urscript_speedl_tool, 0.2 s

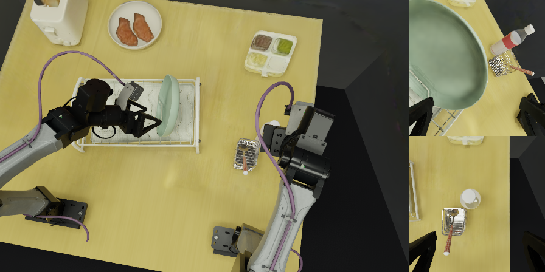R 206 781 210, 9 87 48, 99 -2 -15, 90. L -166 866 296, 80 58 19, 56 -57 -60, 90. Camera 1092, -1 97 26, 100 1 0

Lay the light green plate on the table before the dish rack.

speedl(in_tool([0.000, 0.000, 0.000, 0.00, 0.00, 0.00]), a=5) # right
rq_move(0) # right
speedl(in_tool([-0.001, -0.002, 0.001, 0.01, 0.00, -0.01]), a=5) # left
rq_move(0) # left
